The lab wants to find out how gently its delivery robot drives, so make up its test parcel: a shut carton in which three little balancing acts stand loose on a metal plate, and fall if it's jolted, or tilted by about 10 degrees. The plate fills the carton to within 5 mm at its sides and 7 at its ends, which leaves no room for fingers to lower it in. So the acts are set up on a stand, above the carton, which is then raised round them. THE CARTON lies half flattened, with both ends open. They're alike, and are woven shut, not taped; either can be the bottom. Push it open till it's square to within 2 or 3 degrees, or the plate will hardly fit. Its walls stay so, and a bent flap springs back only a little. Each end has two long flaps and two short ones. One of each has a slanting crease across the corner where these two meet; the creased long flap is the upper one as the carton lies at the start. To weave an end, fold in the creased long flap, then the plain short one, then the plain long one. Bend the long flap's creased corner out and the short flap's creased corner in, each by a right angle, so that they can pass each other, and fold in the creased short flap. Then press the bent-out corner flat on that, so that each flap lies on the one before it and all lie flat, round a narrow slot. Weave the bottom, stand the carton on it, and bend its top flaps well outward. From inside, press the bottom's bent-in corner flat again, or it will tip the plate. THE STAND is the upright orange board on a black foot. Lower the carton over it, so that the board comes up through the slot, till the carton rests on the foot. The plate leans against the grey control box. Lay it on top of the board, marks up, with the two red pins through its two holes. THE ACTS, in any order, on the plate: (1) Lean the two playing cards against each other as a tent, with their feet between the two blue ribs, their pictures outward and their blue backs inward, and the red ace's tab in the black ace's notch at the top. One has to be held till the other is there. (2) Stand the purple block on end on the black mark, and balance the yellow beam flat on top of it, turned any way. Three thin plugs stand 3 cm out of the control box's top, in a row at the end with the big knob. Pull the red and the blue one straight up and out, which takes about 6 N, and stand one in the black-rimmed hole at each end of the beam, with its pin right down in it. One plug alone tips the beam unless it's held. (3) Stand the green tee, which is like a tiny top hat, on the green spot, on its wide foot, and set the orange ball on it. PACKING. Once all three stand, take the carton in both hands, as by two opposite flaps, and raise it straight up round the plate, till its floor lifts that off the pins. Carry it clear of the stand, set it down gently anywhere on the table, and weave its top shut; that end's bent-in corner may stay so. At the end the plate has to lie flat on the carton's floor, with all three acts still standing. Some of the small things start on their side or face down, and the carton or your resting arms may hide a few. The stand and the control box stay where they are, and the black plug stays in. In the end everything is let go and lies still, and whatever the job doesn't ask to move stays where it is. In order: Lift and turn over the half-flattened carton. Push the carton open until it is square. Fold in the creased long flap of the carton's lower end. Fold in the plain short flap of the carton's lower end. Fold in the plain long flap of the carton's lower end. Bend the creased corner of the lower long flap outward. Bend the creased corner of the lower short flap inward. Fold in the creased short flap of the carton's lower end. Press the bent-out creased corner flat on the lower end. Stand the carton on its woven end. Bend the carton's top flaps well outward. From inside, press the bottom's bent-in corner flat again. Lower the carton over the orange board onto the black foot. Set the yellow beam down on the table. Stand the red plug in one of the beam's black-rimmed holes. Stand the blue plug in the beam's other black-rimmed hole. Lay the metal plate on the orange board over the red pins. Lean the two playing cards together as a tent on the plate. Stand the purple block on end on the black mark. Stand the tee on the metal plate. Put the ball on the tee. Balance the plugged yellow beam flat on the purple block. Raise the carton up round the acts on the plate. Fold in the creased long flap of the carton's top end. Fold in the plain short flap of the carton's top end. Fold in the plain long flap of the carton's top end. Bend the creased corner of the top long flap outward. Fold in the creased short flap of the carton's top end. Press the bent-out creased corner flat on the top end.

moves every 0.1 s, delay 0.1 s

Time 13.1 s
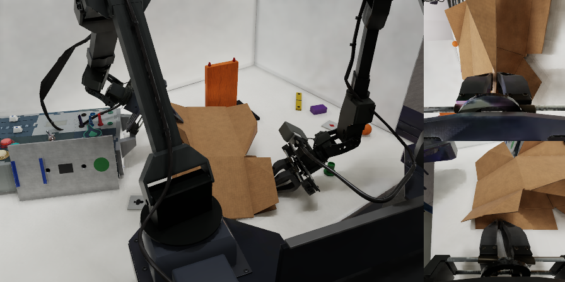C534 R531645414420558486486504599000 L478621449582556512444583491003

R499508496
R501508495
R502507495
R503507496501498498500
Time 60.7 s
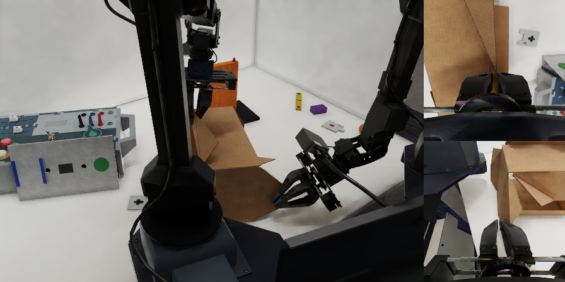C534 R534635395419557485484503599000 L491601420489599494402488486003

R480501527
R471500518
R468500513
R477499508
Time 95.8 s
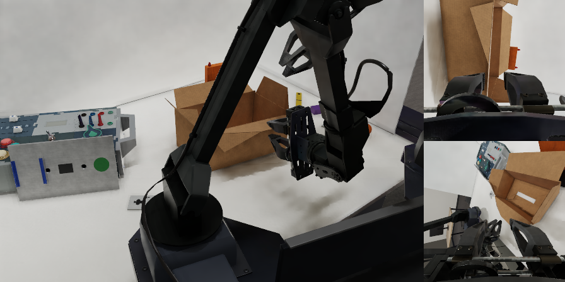C534 R543585449429562466535573559052 L532611422452522585484403516027

R523522521495521492500 L473487485495493479500
R516528524495521492500 L472489486495493479500
R511533526495521492500 L472490488495492479500
R505538527495520492500 L472491491496492480500
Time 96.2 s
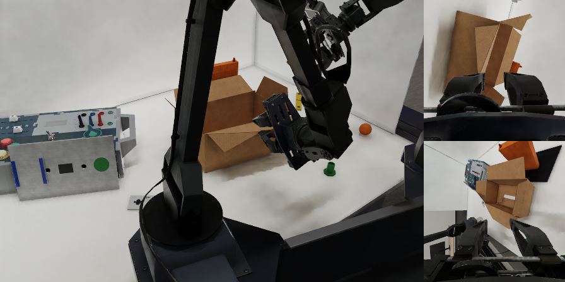C534 R550589457426566484554571545052 L524606417454539580457412519027

R501542529494520492500 L472493492496492480500
R501535519495514494500 L481496495497495487500
R502526507496506495500 L481497497496494487500
R502518499496502496500 L479497497496494484500
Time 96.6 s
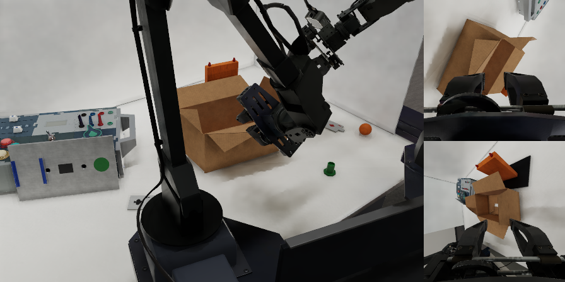C534 R550596465427569497565570531052 L517602414458552574437425518027

R502516498496500497500 L474496499495493481500
R502516497497500497500 L474497500495493481500
R502516497497500497500 L474498501495493481500
R502512497498500498500 L476499502495493480500
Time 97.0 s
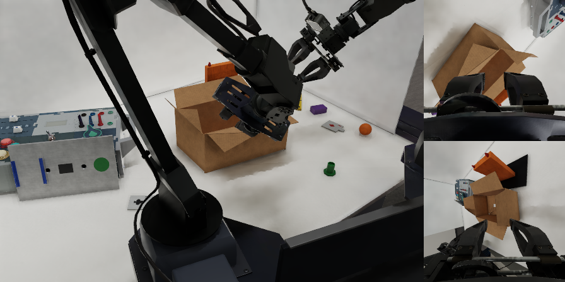C534 R550598466428570498566569529052 L510600414467565568419444514027

R501507498 L477499504495493480500
R500504499 L477500505495493480500
L478501507495493480500
L479501508495493480500
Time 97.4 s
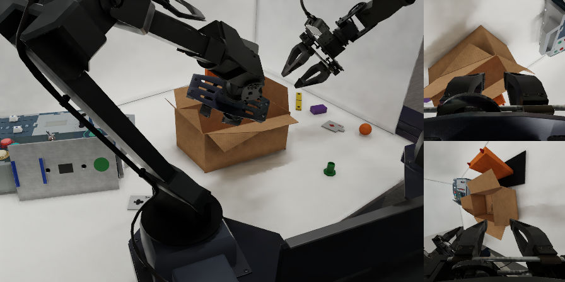C534 R550600465429571497567569527052 L502598416480576562406468509027

L481502510495493479500
L482500512495492478500
L483498517496491477500
L483497520497491476500
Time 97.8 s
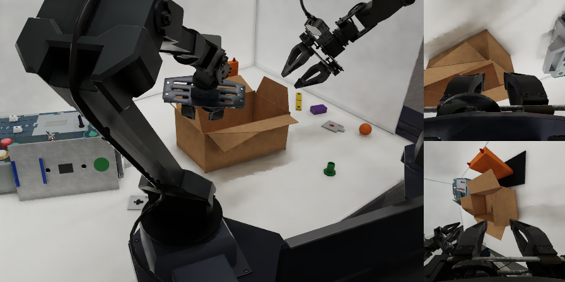C534 R550601465429571497567569528052 L494599418495584554400492503027

L483497523498490476500
L483497525498489476500
L483499527497490476500
L483500528497491477500
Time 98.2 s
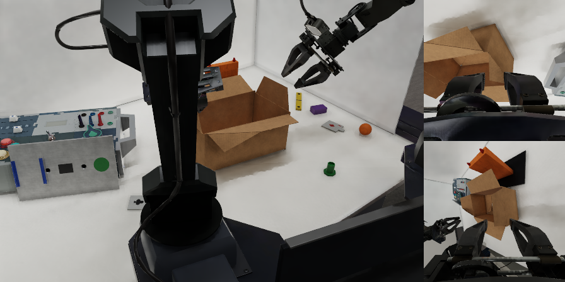C534 R550601465429571497567569528052 L488598424513585551402519492027

L483500529497491477500
L482500531497492478500
L483501531497493479500
L485501528498494482500
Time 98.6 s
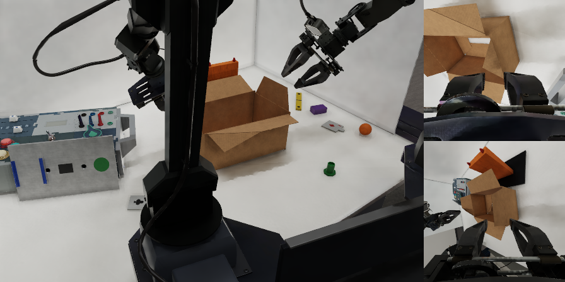C534 R550601465429571497567569528052 L482599433531582548413545480027

L487501524499495486500
L490500517500497493500
L491499514501498494500
L492499514501498494500
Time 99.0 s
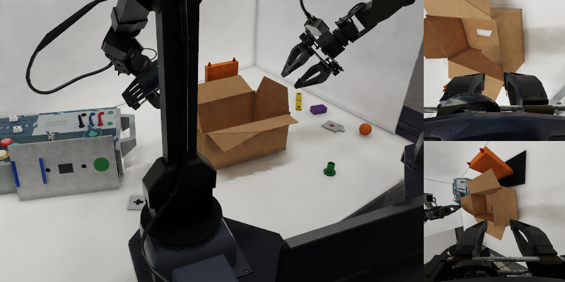C534 R550601465429571497567569528052 L479600440542577547423558473027

L490499514501498494500
L490499513501498495500
L491499512501498496500
L492499512501498496500
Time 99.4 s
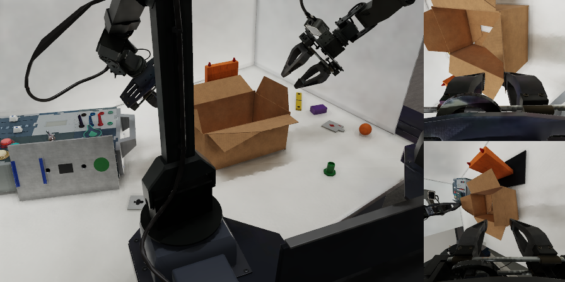C534 R550601465429571497567569528052 L478601443547575547428563471027

L491499511501498496500
L492499509501498497500
L493499507
L495498505
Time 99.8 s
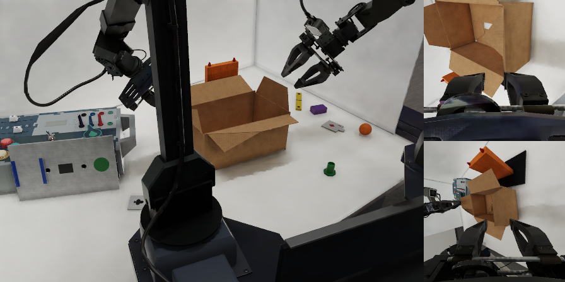C534 R550601465429571497567569528052 L477601445549573547432566469027

L494497505
L495498504
L494498505
L496498503
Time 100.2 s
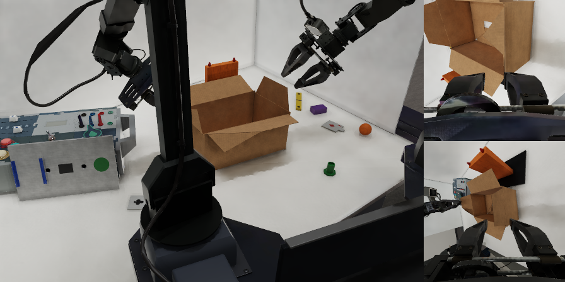C534 R550601465429571497567569528052 L476601446549572548433567468027

L498499502
hold
hold
hold
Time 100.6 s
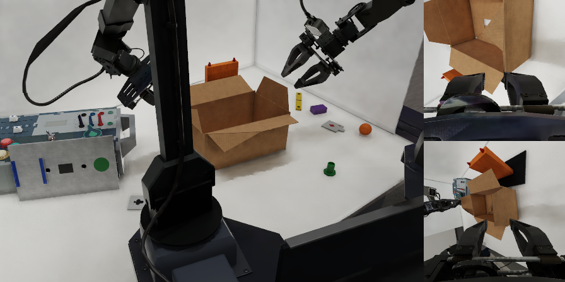C534 R550601465429571497567569528052 L475601446549572549432567469027

hold
R495499497500499499500 L495499496
R490498494 L490498493
R484506494 L496508498
R481514497 L507516505
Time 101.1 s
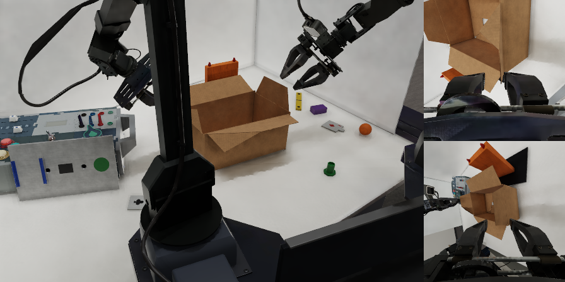C534 R549601463430571495568568528052 L473601445549572549432567469027

R480519498 L516522509
R482520499 L520524508
R487514499 L517520503
R494506500 L511512499
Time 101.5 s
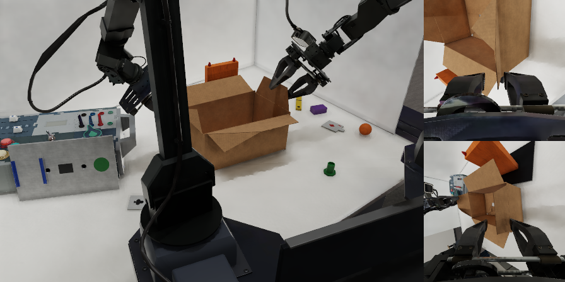C534 R542609462430571495568568529052 L476607449548572550432566470027

R498500501 L507506496
R504501504500500500461 L505506494499501499488
R509503506500500500461 L503506494499501499488
R509503506500501500475 L502506494499501499493
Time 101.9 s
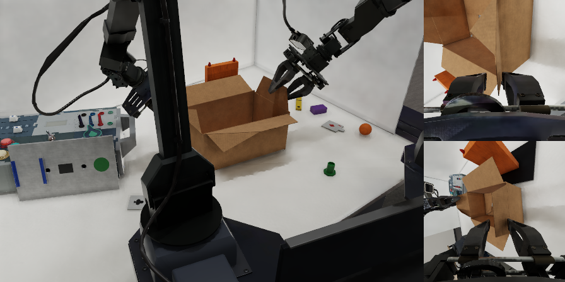C534 R542609462430571495567568529030 L476608449548572551432567470019

R510503506500502500493 L503505494498501499484
R510504504 L503505494498500499485
R511504505 L504504495498500499495
R507503503 L506504495
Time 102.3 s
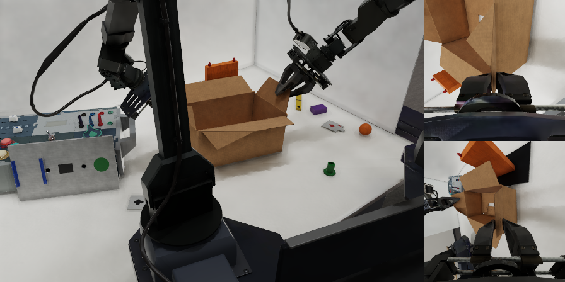C534 R545610464430571496567568529015 L475609449547572551432566470003

R508503504 L507504495
R509503504 L506503496
R510503505 L505502497
R510503505 L503500499
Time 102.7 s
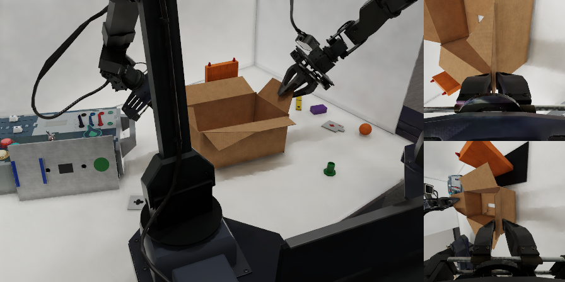C534 R546611465430571496567568530014 L476610448548572550432567469002

R507503504499501499485 L502500499
R505502503499501499485
R503501502
R503501503
